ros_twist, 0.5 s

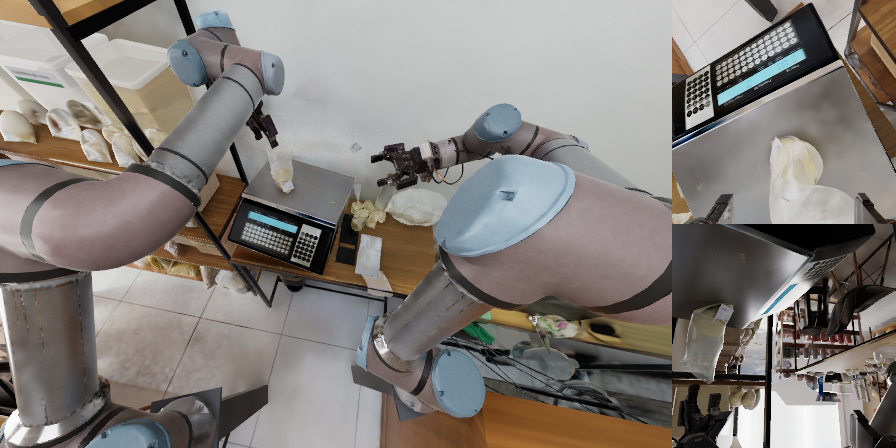R 521 -250 417, 6 95 -31, -100 7 1, 87. L 723 47 371, -16 -24 -96, 80 54 -26, 86. Camera 78 -14 884, 51 -17 -84, -18 -98 9

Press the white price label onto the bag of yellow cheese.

right_twist: {linear: {x: 0.000, y: 0.000, z: 0.000}, angular: {x: 0.00, y: 0.00, z: 0.00}}
right_gripper: {position: 0.088}
left_twist: {linear: {x: -0.014, y: 0.012, z: 0.041}, angular: {x: 0.00, y: 0.00, z: 0.00}}
left_gripper: {position: 0.088}
